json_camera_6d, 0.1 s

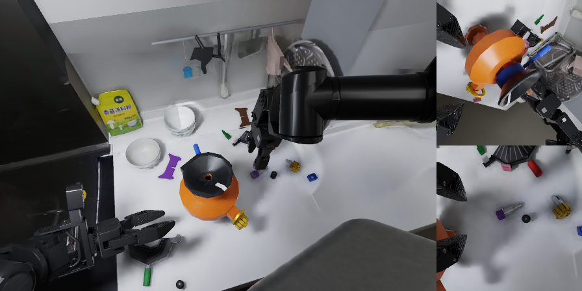R 104 41 725, -12 56 82, 15 83 -54, 53. L -121 180 606, 86 -17 47, 48 3 -87, 80. Camera 766, 0 -56 -83
{"right": {"position": [0.104, 0.041, 0.725], "rotation": [0.981, -0.058, 0.187, 0.152, 0.826, -0.543], "gripper": 0.053}, "left": {"position": [-0.121, 0.180, 0.606], "rotation": [-0.135, -0.985, -0.109, 0.484, 0.031, -0.875], "gripper": 0.080}}

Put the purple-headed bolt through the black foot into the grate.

{"right": {"position": [0.108, 0.051, 0.746], "rotation": [0.959, -0.222, 0.174, 0.280, 0.817, -0.503], "gripper": 0.053}, "left": {"position": [-0.121, 0.180, 0.605], "rotation": [-0.134, -0.985, -0.111, 0.485, 0.032, -0.874], "gripper": 0.079}}
